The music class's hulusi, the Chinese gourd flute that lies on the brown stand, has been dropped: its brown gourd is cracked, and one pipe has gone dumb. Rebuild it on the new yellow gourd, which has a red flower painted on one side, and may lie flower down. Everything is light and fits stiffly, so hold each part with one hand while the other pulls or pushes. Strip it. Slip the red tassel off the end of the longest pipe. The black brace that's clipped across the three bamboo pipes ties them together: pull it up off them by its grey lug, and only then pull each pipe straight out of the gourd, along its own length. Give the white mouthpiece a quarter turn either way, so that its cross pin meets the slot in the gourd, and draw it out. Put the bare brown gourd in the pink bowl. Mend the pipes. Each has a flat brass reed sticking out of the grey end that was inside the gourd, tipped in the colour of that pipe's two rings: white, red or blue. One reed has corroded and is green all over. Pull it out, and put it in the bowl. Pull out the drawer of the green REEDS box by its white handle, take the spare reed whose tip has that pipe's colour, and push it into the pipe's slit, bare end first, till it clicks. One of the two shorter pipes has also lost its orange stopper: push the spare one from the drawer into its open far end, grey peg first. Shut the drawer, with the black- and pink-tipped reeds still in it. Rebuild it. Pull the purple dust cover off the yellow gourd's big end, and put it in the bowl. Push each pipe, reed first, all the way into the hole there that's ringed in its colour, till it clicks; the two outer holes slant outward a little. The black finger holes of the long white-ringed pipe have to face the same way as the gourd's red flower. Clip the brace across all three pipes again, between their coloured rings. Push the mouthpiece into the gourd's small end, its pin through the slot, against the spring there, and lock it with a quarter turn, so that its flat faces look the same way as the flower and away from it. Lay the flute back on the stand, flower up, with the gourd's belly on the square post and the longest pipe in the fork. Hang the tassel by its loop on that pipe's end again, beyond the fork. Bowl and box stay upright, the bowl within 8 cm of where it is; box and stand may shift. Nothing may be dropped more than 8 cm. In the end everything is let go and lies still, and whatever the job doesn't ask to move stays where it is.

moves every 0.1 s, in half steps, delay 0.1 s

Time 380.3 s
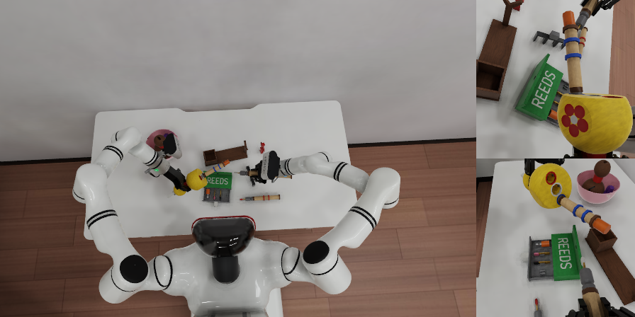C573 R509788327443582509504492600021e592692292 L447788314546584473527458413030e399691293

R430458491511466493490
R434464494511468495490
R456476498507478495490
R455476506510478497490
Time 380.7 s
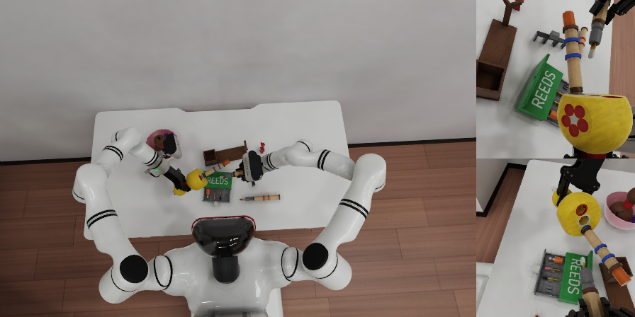C573 R496780325446584502481486597021e582686300 L447788314546584473527458413030e399691293

R455478508512476497490
R461482506508482497490
R471488511508482497490
R472490515510482497490
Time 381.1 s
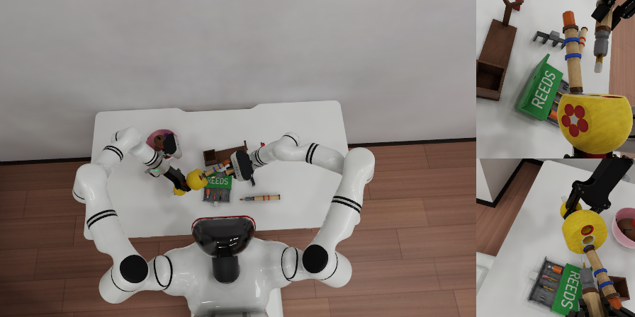C573 R488776326448585499466480592021e575685304 L447788314546584473527458413030e399691293

R474490516508486499490
R481492512508486499490
R485494513506490499490
R487496511506492501490
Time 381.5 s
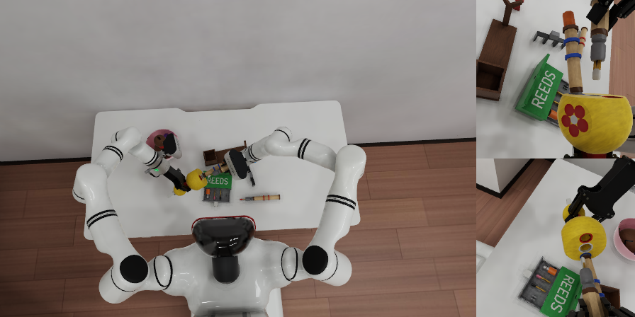C573 R483775329449586499456475586021e570685306 L447788314546584473527458413030e399691293

R487496511506492501490
R489496511506492499490
R487496513506492499490
R491498509504494498490
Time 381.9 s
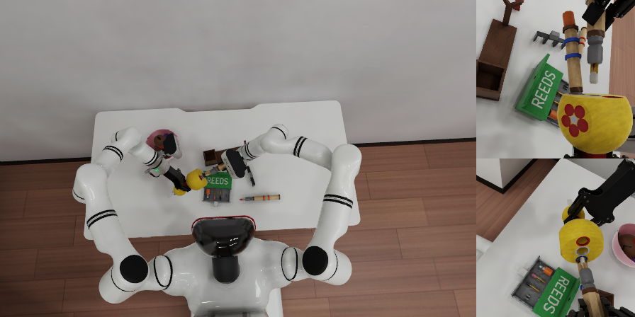C573 R481774331450586499451472582021e567686307 L447788314546584473527458413030e399691293

R496498504
hold
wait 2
R490502497
R483506492
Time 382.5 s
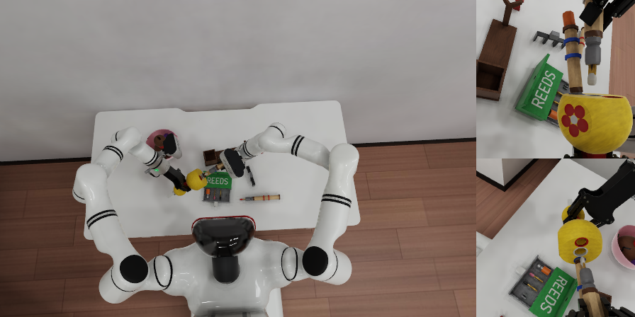C573 R480774331450587499449471581021e565686308 L447788314546584473527458413030e399691293

R479508488
R489506493500498502490
R490504495
R490504495
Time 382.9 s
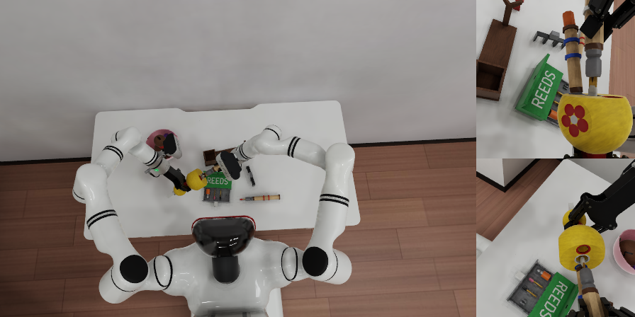C573 R477775330450586499449471581021e563686308 L447788314546584473527458413030e399691293

R486504495
R489506493
R487506493
R492504495
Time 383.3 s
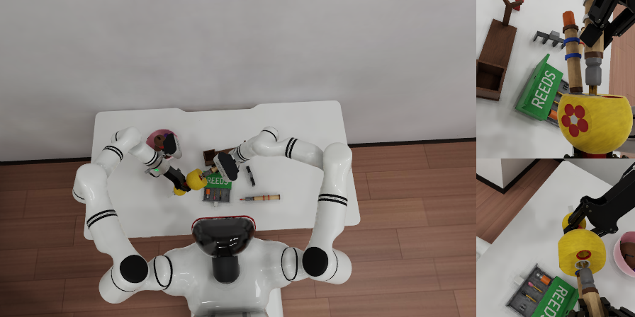C573 R474776328449586499449471581021e562687309 L447788314546584473527458413030e399691293

hold
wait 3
R498502500
R496504498
R492506495
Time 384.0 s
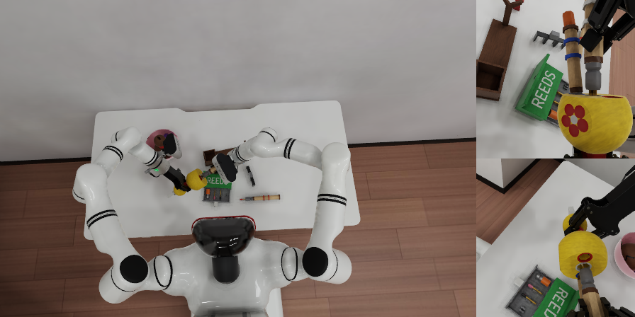C573 R474776328449586499449471581021e561687309 L447788314546584473527458413030e399691293

R489506493
R490502495
R492502495
R490504495
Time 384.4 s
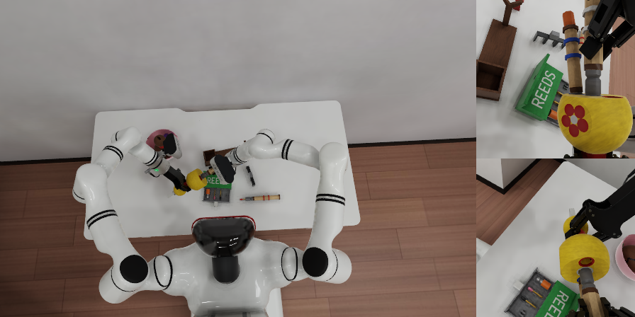C573 R472777327449586499449471581021e560687309 L447788314546584473527458413030e399691293

R492504495
R496502498
hold
hold
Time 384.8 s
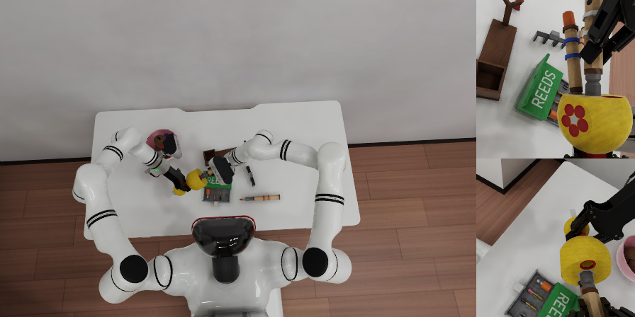C573 R471778326449586499449471581021e559687309 L447788314546584473527458413030e399691293

hold
R490502497
R485504493
R488502495
R488502497
R486504495
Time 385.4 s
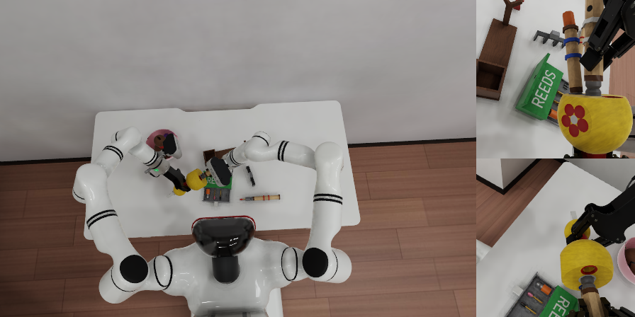C573 R469779325450586499449471581021e557688309 L447788314546584473527458413030e399691293

R488504495
R488504495
R486504495
R486504495
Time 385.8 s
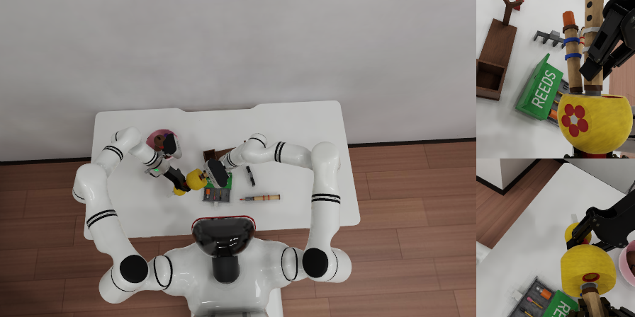C573 R466779324449586499449471581021e555688310 L447788314546584473527458413030e399691293

R494502497
R496500498
hold
hold
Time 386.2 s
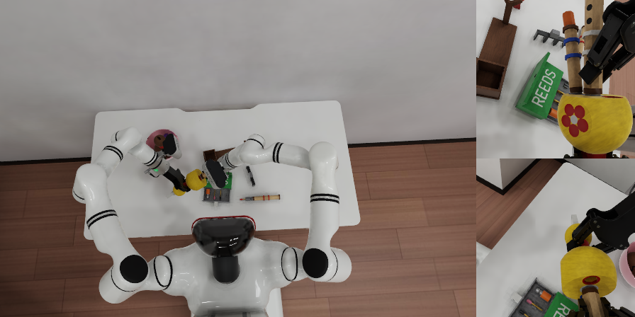C573 R465780324450586499449471581021e554688310 L447788314546585473527458413030e399691293

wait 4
R498500500500500502514
R498500500500500502514
R498498498500500500512
R504500500 L488506497
R506502503 L492506497
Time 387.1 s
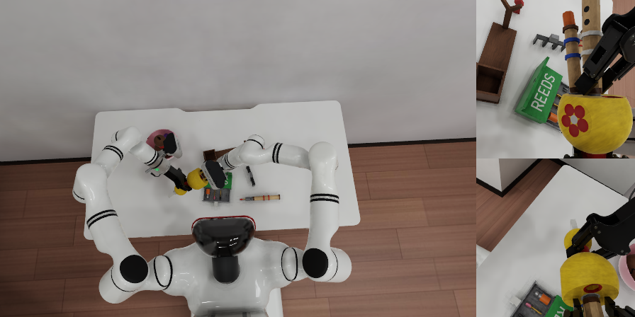C573 R464780323449586499449471581033e554688310 L448788314547584473526457413030e399691293

R506502505 L494504497
R504502504 L496504498
R510486503
R518472502
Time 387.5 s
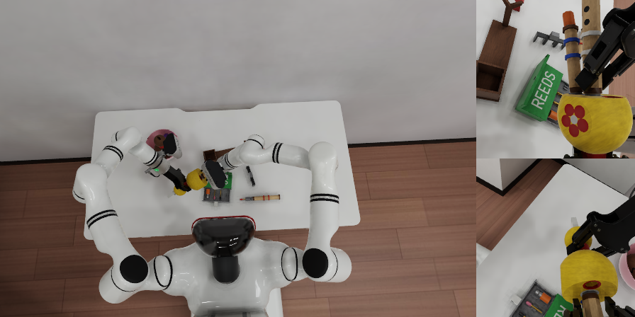C573 R465779324449586499449471581033e555688310 L447788314546584473526457413030e399691293

R518464500
R516464498
R533464489496506500500
R550464479494512497500
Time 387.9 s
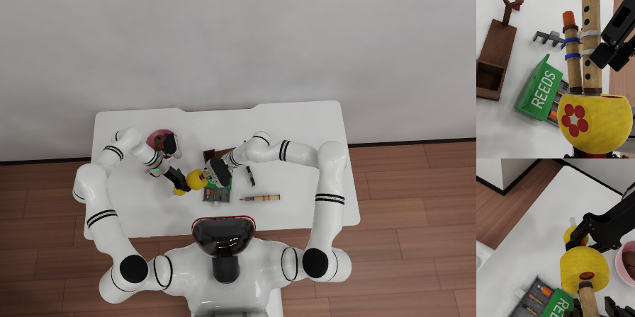C573 R470773324450586499450471582033e559683309 L447788314546584473527457413030e399691293

R540476480496510496500
R542496478494510497500
R555510475492516497500
R561516476492516495500
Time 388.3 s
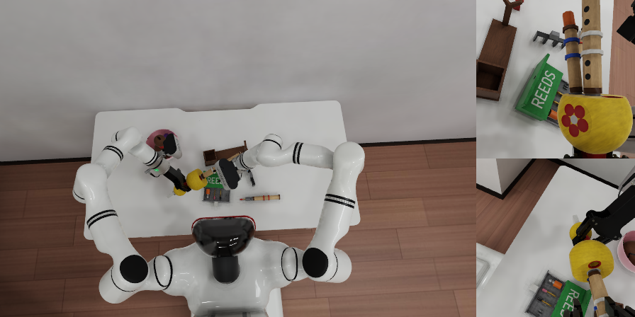C573 R480770319451587500458476587033e567677306 L447788314546584473527457413030e399691293

R550528479494512499500
R549542487492512503500
R549548487492512503500e550544481
R545548490492514503500e548548478
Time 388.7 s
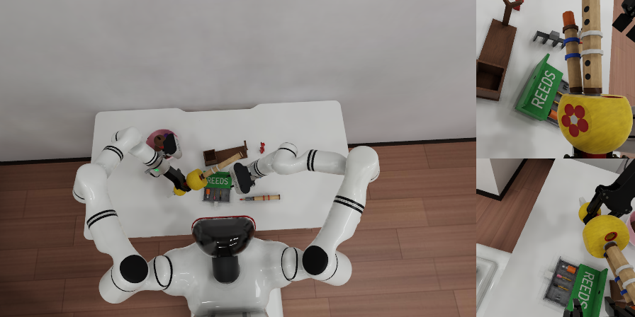C573 R491776316452588500466481592033e577679303 L447788314546584473527457413030e399691293

R543548488491510505500
R541548488493510505500
R541550492491514505500
R545552492491512505500
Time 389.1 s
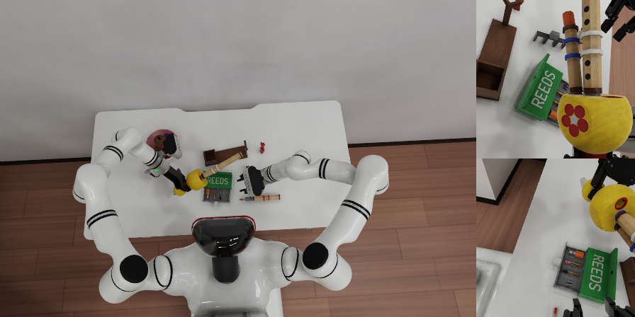C573 R500787314449586500474485595033e586688298 L447788314546584473527457413030e399691293

R543552492491512505500
R539550494491512507500
R539552494491512507500
R541552494491512505500
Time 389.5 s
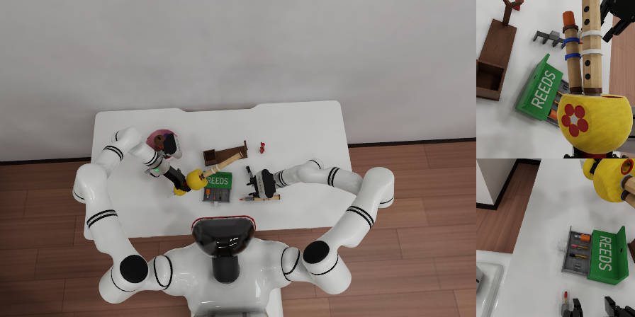C573 R510797312446584499481489597033e592698291 L447788314546584473527457413030e399691293

R539550492491512509500
R537546493491512511500
R533542493489512509500
R524530496491508509500
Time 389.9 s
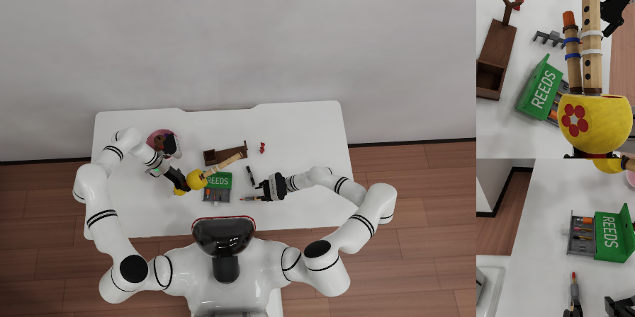C573 R518808310441580498487493599033e596708282 L447788314546584473527457413030e399691293

R518524496493506509500
R514520497493506507500
R510516497495506506500
R508512501495504506500
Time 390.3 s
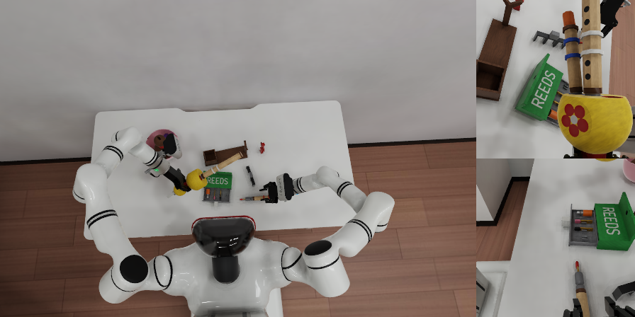C573 R522813309436577497491497600033e596715277 L447788314546584473527457413030e399691293

R508510499495504506500
R506508501497504506500
R506510497497502506500
R506510499497502506500
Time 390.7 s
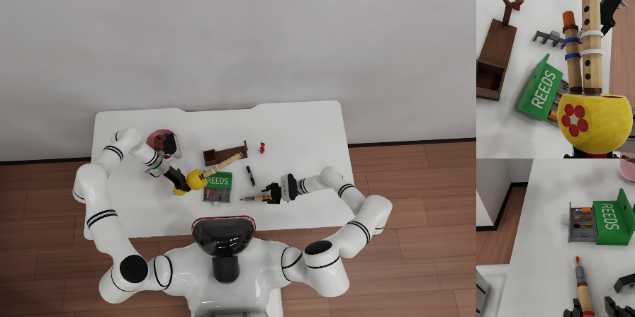C573 R525815309434575496493499600033e595718276 L447788314546584473527457413030e399691293

R502506500
hold
R496498502
R498498502
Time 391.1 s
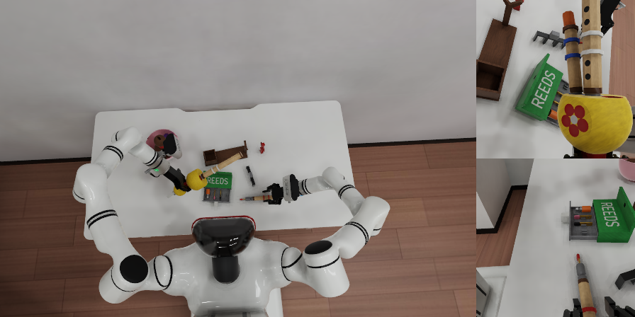C573 R525816309432574496493500600033e594720275 L447788314546584473527457413030e399691293

R498498502
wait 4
R488512499
R478524496498502500500
R478526496
R484524499
R486520499
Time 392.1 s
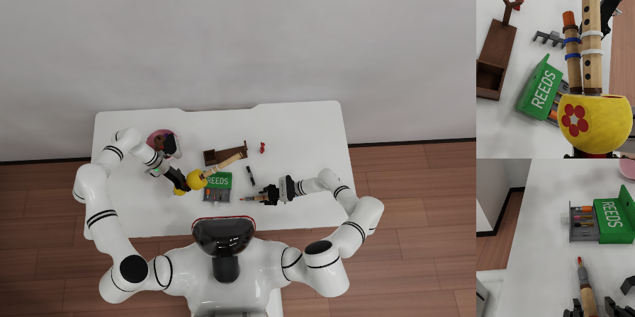C573 R522819308432573496495501600033e591723276 L447788314546584473527457413030e399691293

R492512499
R494508499
R494510499
R492512499
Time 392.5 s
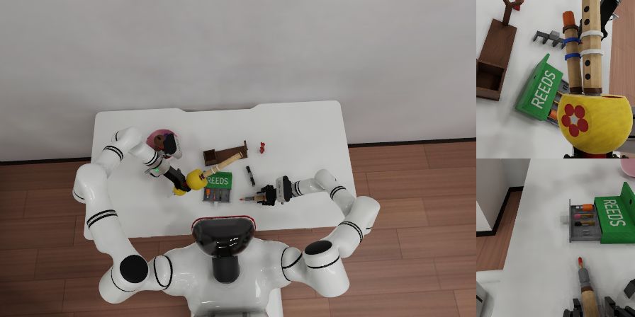C573 R519822308432573496495501600033e589725276 L447788314546584473527457413030e399691293

R492514499
R492514499
R494510499
R500504500
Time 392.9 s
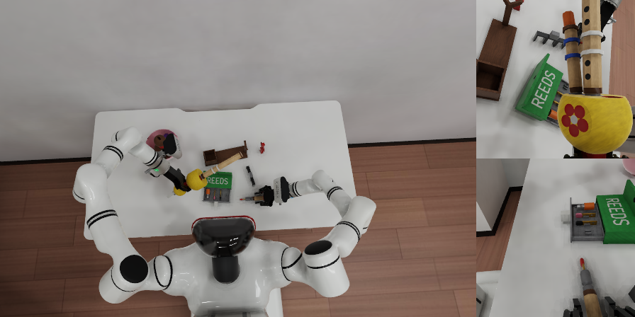C573 R517824308432573496495501600033e587727276 L447788314546584473527457413030e399691293

hold
R502502500502500498467
R502502500502500498467
R502502498500498498480
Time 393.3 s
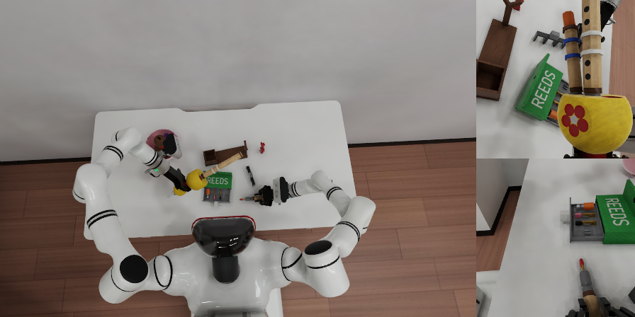C573 R517825308432573496495500600018e587727276 L447788314546584473527457413030e399691293

R504502500500500498485
R502502500500500500485
R502502500500500500485
hold
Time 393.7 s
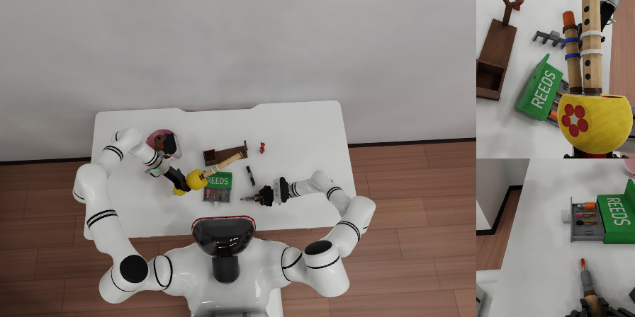C573 R517825308432573496494500600016e587727277 L447788314546584473527457413030e399691293

hold
hold
hold
R502478500 L512502501500502504490
R502456500 L522504502501504508490
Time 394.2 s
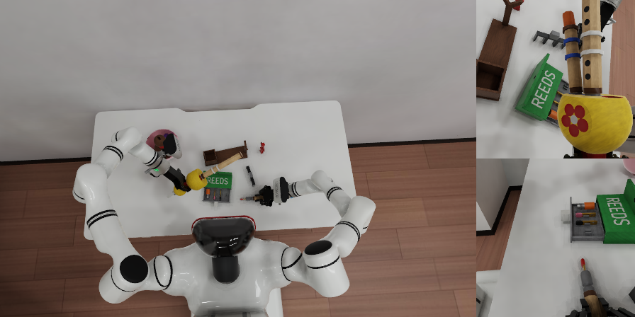C573 R517824308432574496495500600016e588726276 L447788314546585473527458414030e399691293

R496436502506496501490 L530504501501508508490
R492428501510494499490 L526504498501508506490e515510507
R492438501508496499490 L520502500502506504490e506516503
R490438503512492497490 L526500498500506504490
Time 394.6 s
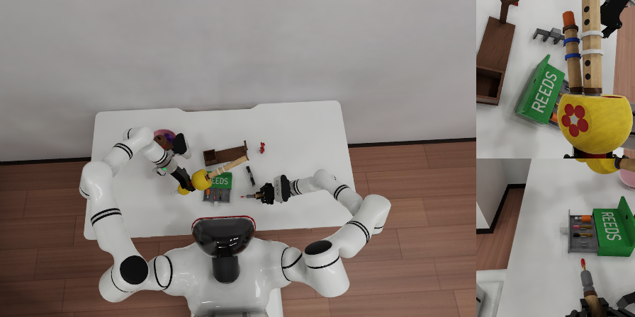C573 R518813309434575499494496600016e595717276 L452790314539588472526460412030e403691295

R485432507516490496490 L530504499499506506490
R481428508518490496490 L530504501501508508490
R477430506518488496490 L526506502503508508490
R473430508520486496490 L530504503503508508490e525512508
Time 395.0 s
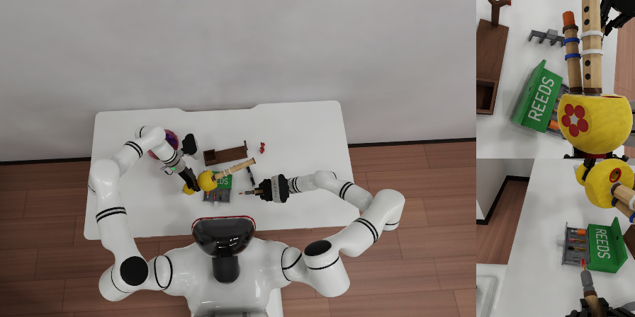C573 R515800311437577504488485598016e600705279 L457791314534589471524462411030e408692297

R473432508520488496490 L528504501501506508490e525516508
R473438512520488496490 L532500499500506504490
R474446516520486496490 L522502502501506506490
R476452516516488496490 L516502501502504504490
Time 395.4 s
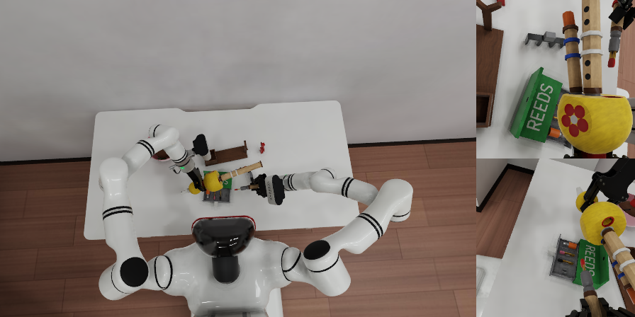C573 R510787314439579511480472594016e600693283 L463792315528591470523464410030e413693299

R483466508510492497490 L510502501
R487476511510494499490 L508502503502502504490
R491486515506494499490 L510502503
R489488515506494499490 L510502501500502502490e512512501
